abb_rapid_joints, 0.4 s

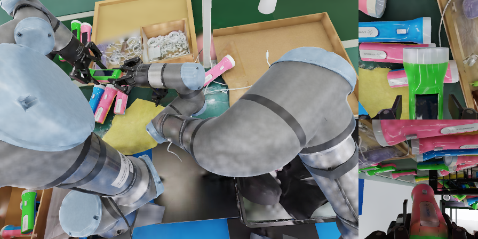R joints -30 -139 -91 34 118 171, 421 406 171, 1 97 -26, -100 1 0, 42. L joints -45 -92 -113 -76 79 -44, 422 470 154, 0 -26 -97, 100 -1 0, 63. Camera 77 -1 776, 35 21 -91, 26 -96 -12
T_ROB_R: MoveAbsJ [-30.4,-139.5,-91.3,33.6,118.3,171.2], vmax, fine, tool0;
T_ROB_R: g_MoveTo 41.8;
T_ROB_L: MoveAbsJ [-45.1,-91.9,-113.5,-75.7,79.5,-43.5], vmax, fine, tool0;
T_ROB_L: g_MoveTo 62.7;

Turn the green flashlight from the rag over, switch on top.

T_ROB_R: MoveAbsJ [-30.3,-139.4,-91.5,33.8,118.0,150.2], vmax, fine, tool0;
T_ROB_R: g_MoveTo 13.3;
T_ROB_L: MoveAbsJ [-45.1,-90.4,-111.1,-79.5,79.5,-43.5], vmax, fine, tool0;
T_ROB_L: g_MoveTo 65.5;
